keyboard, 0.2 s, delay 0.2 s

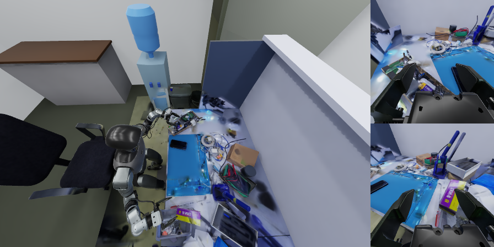R -68 728 -80, 88 25 39, 40 4 -92, 82. L -67 736 488, 92 27 -29, -30 -3 -95, 82. Camera 892, 0 85 53, 100 0 0

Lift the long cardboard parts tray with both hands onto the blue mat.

L> d11 r1 w4 q3 j1
